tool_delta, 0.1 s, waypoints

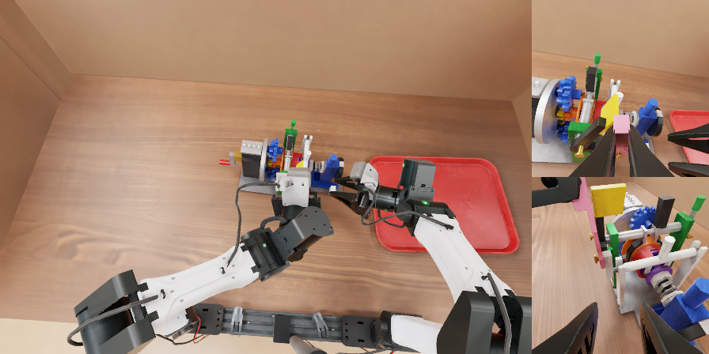R 189 702 276, -83 41 38, 42 0 91, 36. L 95 641 271, 22 31 92, 96 -25 -15, 11. Camera 868, 1 92 40, 100 -2 0

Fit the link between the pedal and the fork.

R500500500501500500501 L496480498496499481489
